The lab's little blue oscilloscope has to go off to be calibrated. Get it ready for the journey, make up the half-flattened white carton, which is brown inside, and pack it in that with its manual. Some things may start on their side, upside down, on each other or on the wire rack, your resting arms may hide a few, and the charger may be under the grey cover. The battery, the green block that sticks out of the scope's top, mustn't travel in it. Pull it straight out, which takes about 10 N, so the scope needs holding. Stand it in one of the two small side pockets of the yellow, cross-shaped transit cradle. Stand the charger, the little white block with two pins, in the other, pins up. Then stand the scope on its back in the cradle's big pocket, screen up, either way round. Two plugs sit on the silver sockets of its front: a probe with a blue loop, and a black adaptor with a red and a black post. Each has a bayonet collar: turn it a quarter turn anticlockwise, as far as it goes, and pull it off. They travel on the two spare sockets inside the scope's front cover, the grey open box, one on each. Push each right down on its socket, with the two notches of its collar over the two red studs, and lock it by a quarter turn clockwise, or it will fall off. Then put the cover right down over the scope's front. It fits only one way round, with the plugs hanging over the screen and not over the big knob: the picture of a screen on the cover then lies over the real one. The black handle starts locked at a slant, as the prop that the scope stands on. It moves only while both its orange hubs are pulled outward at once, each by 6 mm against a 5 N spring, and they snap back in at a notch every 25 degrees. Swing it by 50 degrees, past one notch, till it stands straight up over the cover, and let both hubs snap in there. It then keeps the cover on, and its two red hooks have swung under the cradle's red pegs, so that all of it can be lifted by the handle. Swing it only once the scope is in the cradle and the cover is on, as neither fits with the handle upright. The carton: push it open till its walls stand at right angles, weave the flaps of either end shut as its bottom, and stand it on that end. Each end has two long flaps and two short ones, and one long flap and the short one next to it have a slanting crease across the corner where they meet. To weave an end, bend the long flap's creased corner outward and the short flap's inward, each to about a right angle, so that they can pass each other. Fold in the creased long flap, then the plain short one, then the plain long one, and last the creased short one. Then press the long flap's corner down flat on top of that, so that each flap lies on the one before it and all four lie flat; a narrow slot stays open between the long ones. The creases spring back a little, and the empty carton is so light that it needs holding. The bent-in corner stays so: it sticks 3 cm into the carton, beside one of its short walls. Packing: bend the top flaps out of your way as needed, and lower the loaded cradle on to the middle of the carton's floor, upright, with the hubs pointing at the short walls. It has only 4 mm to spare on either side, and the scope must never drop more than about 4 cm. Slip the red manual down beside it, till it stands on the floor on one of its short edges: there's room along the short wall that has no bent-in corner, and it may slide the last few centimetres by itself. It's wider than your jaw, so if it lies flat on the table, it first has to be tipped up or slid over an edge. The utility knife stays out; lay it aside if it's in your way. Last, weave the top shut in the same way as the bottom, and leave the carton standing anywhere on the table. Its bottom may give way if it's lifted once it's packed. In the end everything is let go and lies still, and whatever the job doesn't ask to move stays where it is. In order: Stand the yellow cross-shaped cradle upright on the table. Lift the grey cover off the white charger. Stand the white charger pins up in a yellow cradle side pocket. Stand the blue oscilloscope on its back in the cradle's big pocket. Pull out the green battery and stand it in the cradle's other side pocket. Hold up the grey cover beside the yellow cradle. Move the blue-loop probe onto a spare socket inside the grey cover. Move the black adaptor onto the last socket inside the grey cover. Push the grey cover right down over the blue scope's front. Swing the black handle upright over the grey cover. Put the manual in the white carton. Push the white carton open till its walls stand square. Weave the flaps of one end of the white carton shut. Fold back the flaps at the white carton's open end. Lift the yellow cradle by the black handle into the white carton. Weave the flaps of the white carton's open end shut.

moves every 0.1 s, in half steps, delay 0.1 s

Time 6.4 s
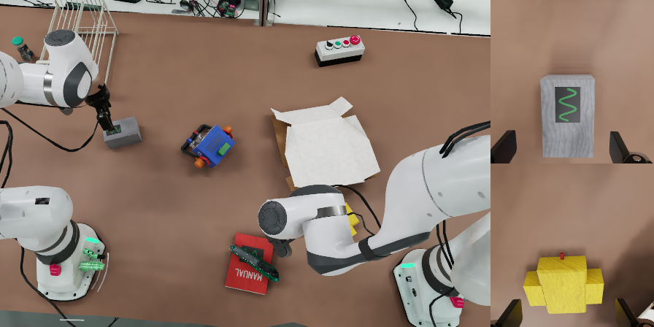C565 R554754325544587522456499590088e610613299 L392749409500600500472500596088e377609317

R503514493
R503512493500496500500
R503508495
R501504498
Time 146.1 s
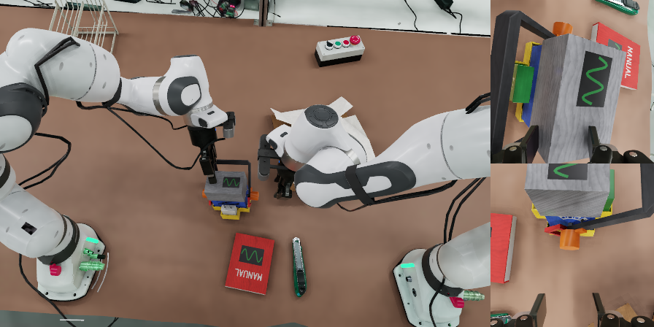C565 R524747349482598493507508599048e616612304 L477747357518578440497439421051e395617339

R459522503 L470556521491498500500
R465520503 L471558519496500500500
R500500500 L500500500500500500500
R500500500 L500500500500500500500
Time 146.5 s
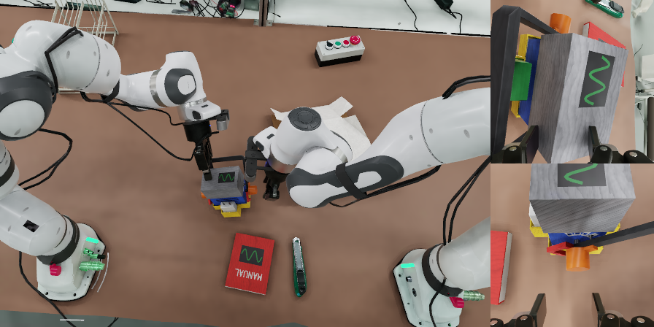C565 R517751349482598493507509599048e612614313 L474748358520570432496431428051e396620344

L498500499
R492504498 L493500501
R498504504 L498500504
L502496496
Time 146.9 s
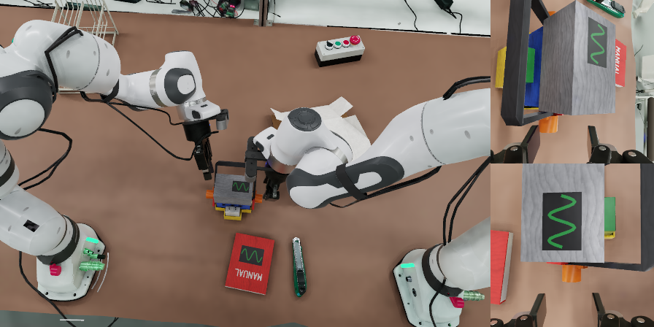C565 R517750349482598493507508599048e613614312 L474748359520570432496431428050e395620344

hold
hold
hold
hold
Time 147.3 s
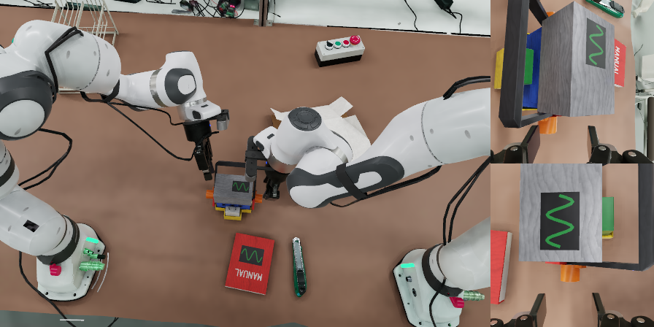C565 R517750349482598493507508599048e613614312 L474748358520570432496431428050e396620344

hold
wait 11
L483498503
L463496507
L464512512496500500500
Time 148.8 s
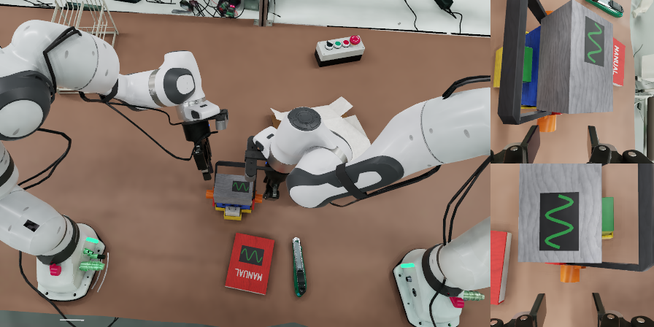C565 R517750349482598493507508599048e612615313 L471747359521570432496431428050e395620345

L481526513491502500500
L499530511491502500500
L503524512494502499500
L499514511496502498500
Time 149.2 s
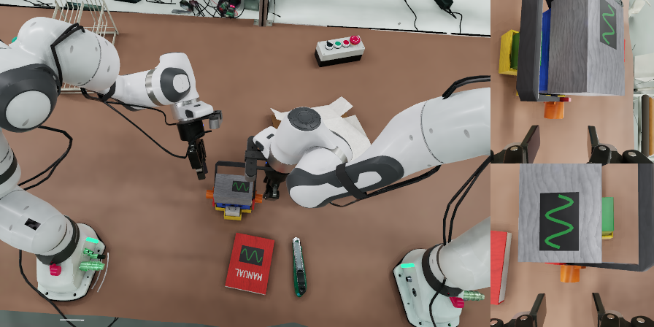C565 R517750349482598493507508599048e612615313 L469752361521566428495427432050e396622349

L499516506496502500500
L501520507496500500500
L501516507496500500500
L500514509496502500500
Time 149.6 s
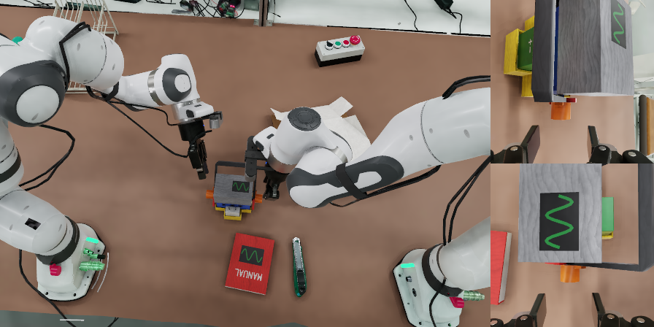C565 R517750349482598493507508599048e612615313 L469755362521564426495426433050e397624352

L501514507
L501512507497502501500
L498506504
hold
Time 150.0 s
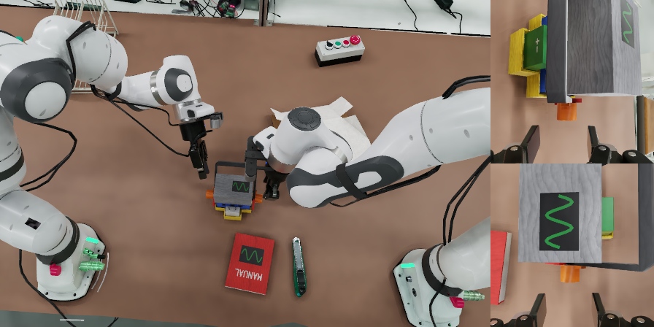C565 R517750349482598493507508599048e612615313 L469757362521563425494424435050e398626355

hold
hold
hold
hold
hold
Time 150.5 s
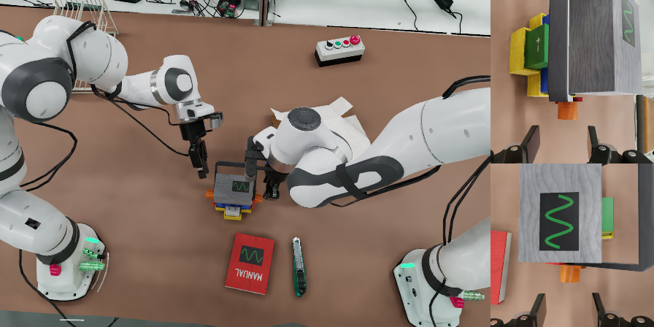C565 R517750349482598493507508599048e612615313 L469757363521563425494424435050e398627355

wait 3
R490528498 L506518478
R480556495499502502500 L513534459
R479558497 L514536460
R488546503 L513528468
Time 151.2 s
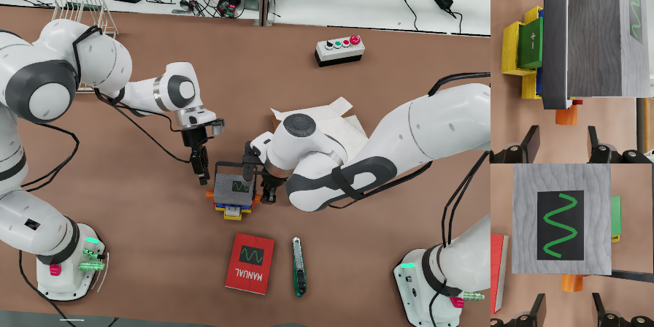C565 R514760348482598492508509599048e609618319 L471762356519563424494424435050e400628356

R492530503 L507520475
R487536494502502501500 L507524470
R492526498 L509516482
R496516503 L507510490
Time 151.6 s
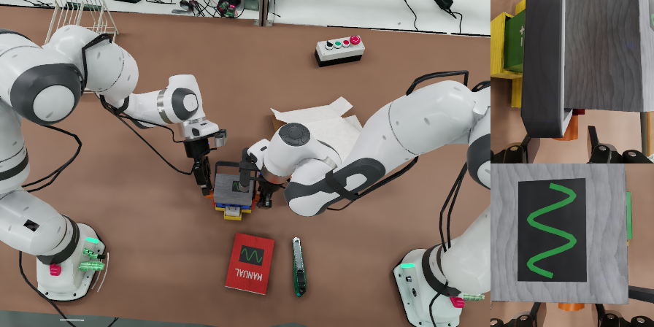C565 R513765348482598493509509599048e605622324 L472766352520563424494424435050e401629356

R497512501 L505508489
R495518497 L505512485
R496514500 L505510489
R496504503500500500460 L504502497500498500460
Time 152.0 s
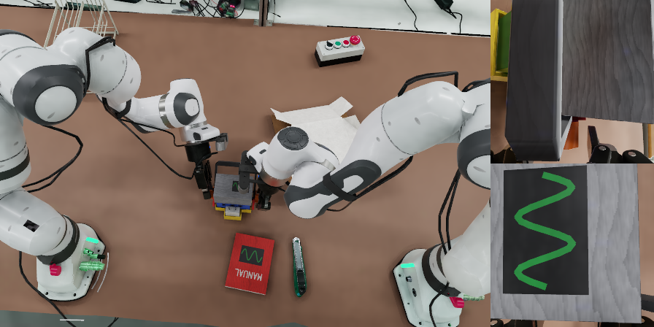C565 R512769348482598493509508599048e603623326 L472768350520563424494424435050e402629356

R499498502500500500460 L502500501498498499460
R500498500500500500460 L502500501498498499460
R500498500500500500466 L500500500501500498464
R500498500500500500473 L501504503503500499473
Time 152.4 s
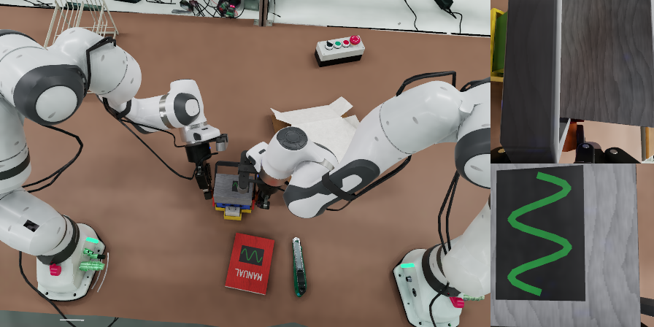C565 R512769348482598493509508599027e603624327 L473767349520562424494423436027e402630357

R500498500500500500473 L501504503503498499473
R500498500500500500473 L501504503503498499473
L501504503
L502504501
hold
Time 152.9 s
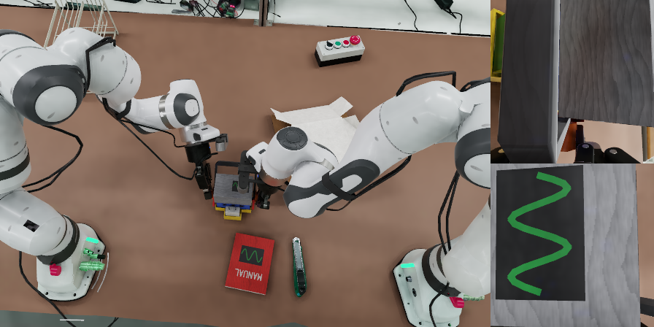C565 R512769348482598493509508599027e603624326 L473768349520562424494423436027e402629356

hold
R507500499 L496504503
R512500499 L490504502
R512502499 L488504503
R514502498 L483506503
R516504499 L483506503
R516504499 L483506503
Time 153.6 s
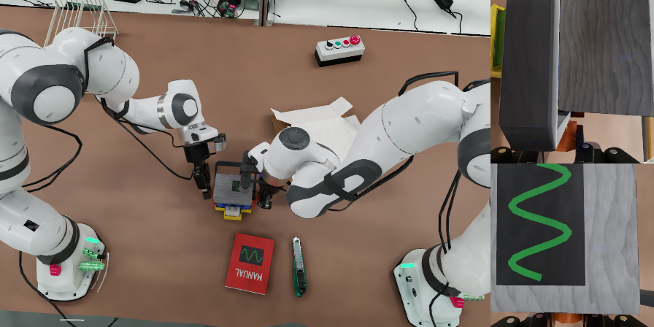C565 R514769348482598493509508599027e603623326 L471768350521562424494424436027e402629356

R512504499 L488506503
R512504499 L488506501
R512504499 L488506503
R512504499 L488506503
R512504499 L488506501
R512504499 L488506501
R512504499 L488506501
R512504499 L488506501
R512504499508500497490 L489508504509500500490
R512506499517500497490 L489508504516500499490
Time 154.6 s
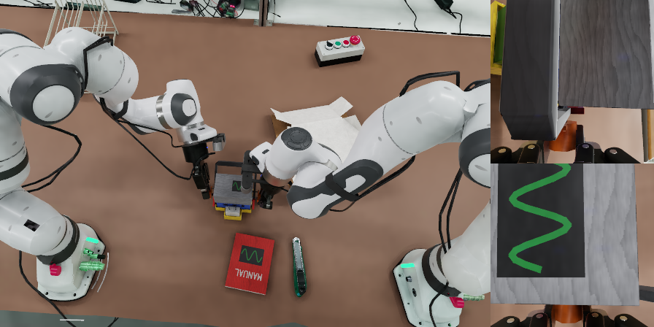C565 R514769348481598495509507599027e603623324 L471768350521563425494424435027e401628354

R511506501524500496490 L489510504525500499490
R511506501527500495490 L489510504529500500490
R513506502529500496490 L489510504529500498490
R511506501529500496490 L489510504529500498490
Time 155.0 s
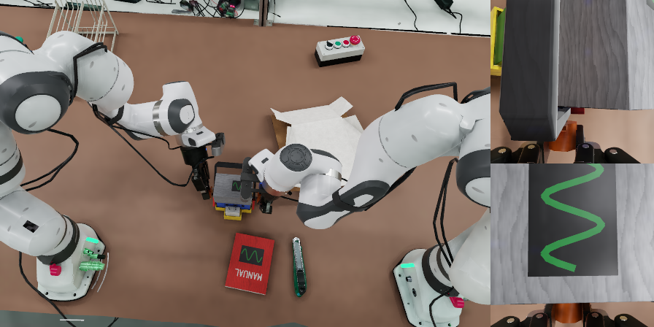C565 R514768348483598513509489599027e599621317 L471768350522575438492438422027e400623347

R513508502529500496490 L488510503529498498490
R513508502529500496490 L489510504529498498490
R513508502529502496490 L489510504529498498490
R511508501527502495490 L489510504527500499490
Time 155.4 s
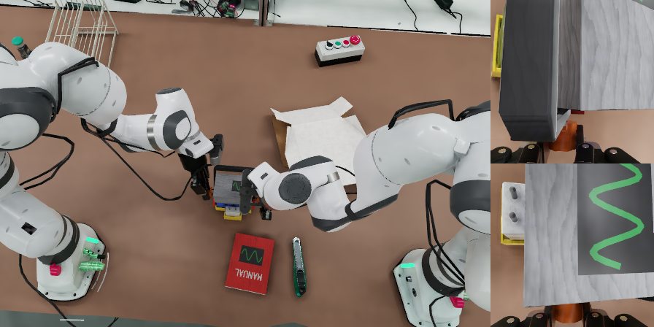C565 R514768349484593532508469595027e595621308 L471768351524586454491455411027e398618338

R511508501527502495490 L488510503527500499490
R510508502529500496490 L488510503529498500490
R510508502528500498490 L486510502529498498490
R510508502528500498490 L485510504528498498490
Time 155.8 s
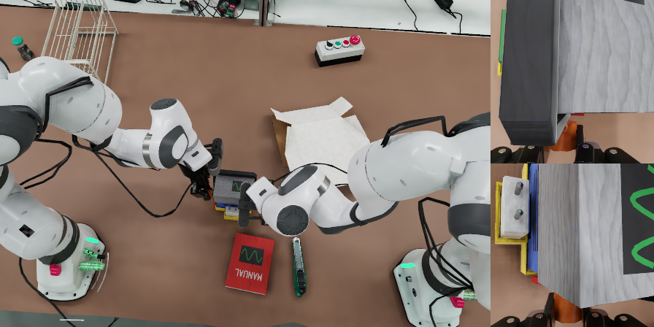C565 R514768349486587548508453588027e592621303 L472768351525592469490471405027e397616332

R510506502526500497490 L485510504527498499490
R510506502527502495490 L485510504527500499490
R510506502527502495490 L485510504529500500490
R510506502528502498490 L483510503529498500490
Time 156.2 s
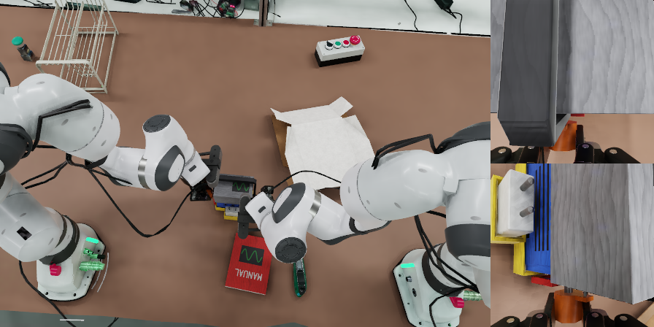C565 R514768349487576564507437577027e589623298 L472768352527595488490490401027e397614327

R510508502516500499490 L484510501517498501490
R511508501 L485510499
R504506502 L492510498
R499506502 L496508498
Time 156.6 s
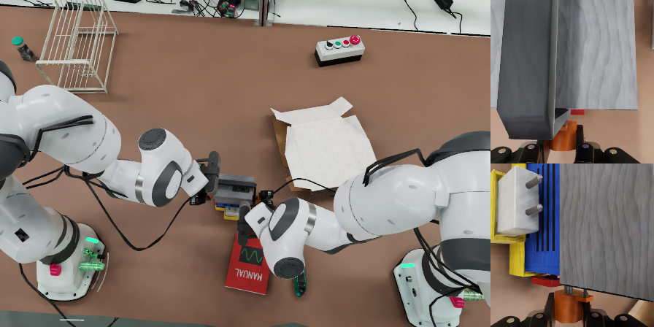C565 R514768350488569571507429570027e586625295 L472768352528596498491501400027e398614325

R497506501 L498508499
R495504502 L498508499
R490504502 L503506499
R490504502 L505506498
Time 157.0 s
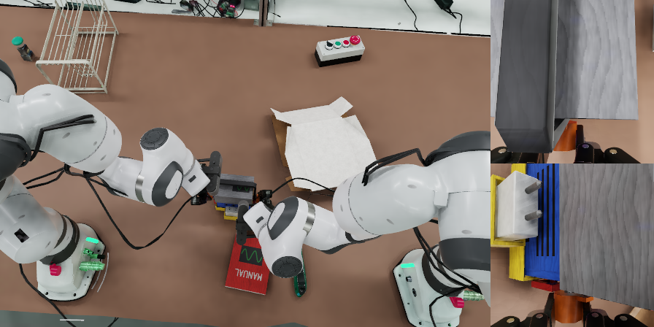C565 R513768350488569571507429570027e586625295 L473768352528596498491501400027e398615325

R496504500 L499506497
R496504500 L498506499
R496504500 L498506499
R496504500 L498506499
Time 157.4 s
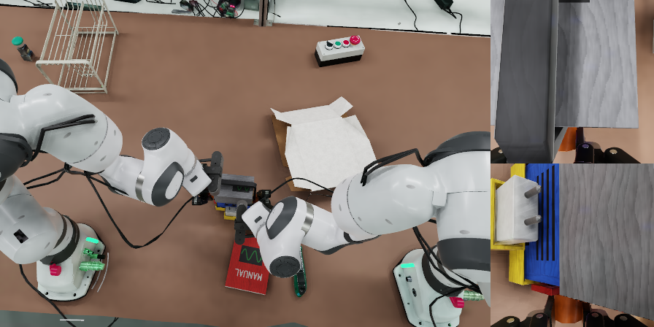C565 R513768350488569571507429570027e586625295 L473768352528596498491501400027e398615325

R496504500 L498506499
R496504500 L498506499
R496504500 L498506499
R496504500 L498506499
R496504500498500499521 L498506499497500501521
R496504500498500499521 L498506499497500501521
R496504500500500500521 L498506499497500501521
R500504500501500498513 L499502502500500500513
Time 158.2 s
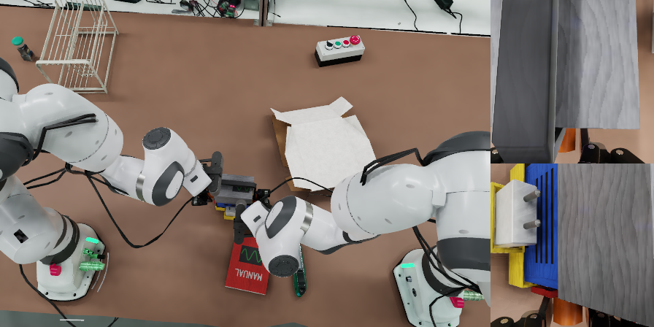C565 R512768350489570571507430571040e585625296 L473769352527596497490500400039e399615326

hold
hold
hold
hold
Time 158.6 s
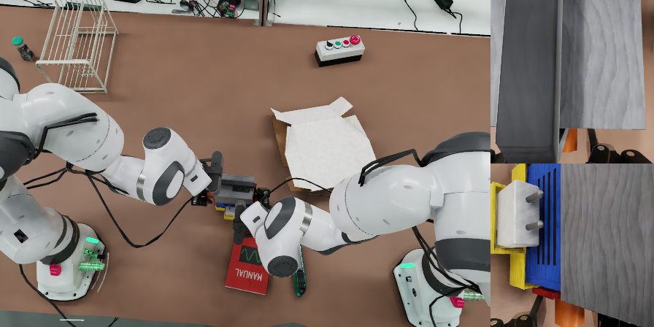C565 R512768350489570571507429570048e586625295 L473769352527596497490500400048e397614324

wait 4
R506470469 L493456501
R512440437498498499500 L487412500
R516438434498492495494 L481396498
R517466459499490488494 L480418495
R513494482497490488500 L487440500
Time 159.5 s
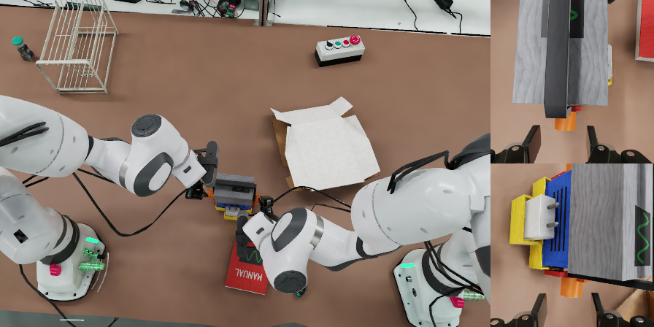C565 R514759340488570570502430571044e594619293 L471753352528596498490500400048e383610311

R507496481496488485493 L495436497501506503494
R508494477497484483493 L498428490504510502494
R514498484497484483495 L500430487505510503500
R512500484496482485493 L504434486507514503491
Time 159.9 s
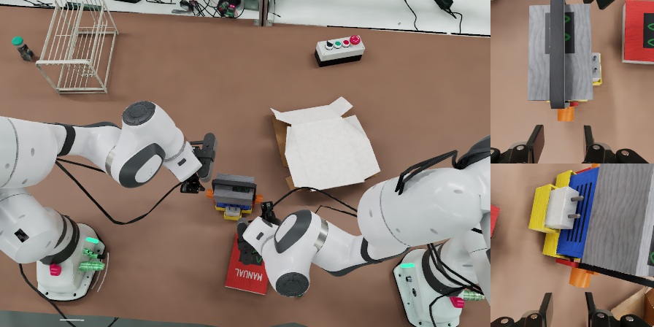C565 R516759335490573567484432572034e597618293 L470738351527596498484503401042e371610298

R510498483494482484493 L507434481506518505491
R510498485495484482495 L509434480506520505494
R510500483496480480493 L509434480509522504491
R512500479494478480493 L511434476512524503491
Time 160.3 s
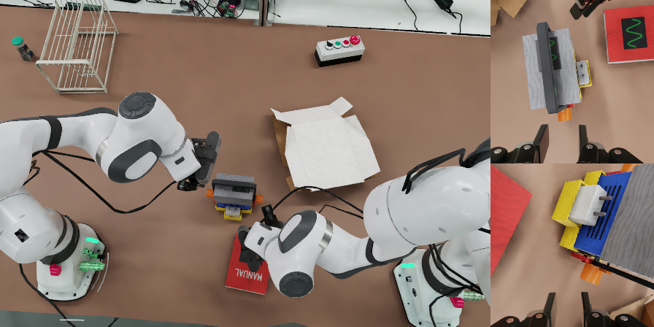C565 R518759332491576564468437571026e599617293 L472726347525597500472507404031e363612291

R510498485495484487495 L507454481507518503494
R510496485493482486492 L509464480506520505491
R510500478494474480492 L512468479511528505490
R516500475493470477487 L519472469513532506485
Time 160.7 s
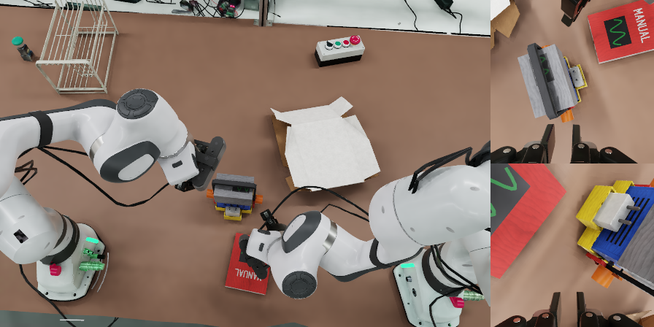C565 R520759329491580560449445566015e601616293 L474716343523597503455513411017e359614287

R514496476494472480493 L515486467513532506491
R514498476493472481490 L514506471510532507490
R513498477494470480500 L518512471510532507495
R513498477494468480500 L520526472513532506500
